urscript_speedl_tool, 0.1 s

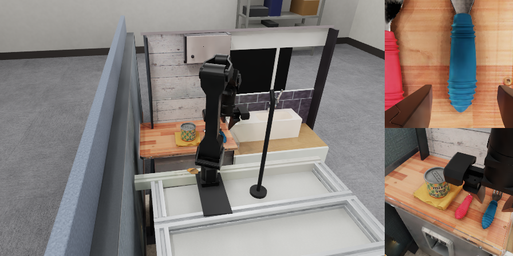R 132 619 1006, -4 99 15, 99 1 14, 41. Camera 677, 0 52 85, 100 0 0

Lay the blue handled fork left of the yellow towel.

speedl(in_tool([0.026, -0.004, 0.052, 0.00, 0.00, 0.00]), a=5)
rq_move(136)
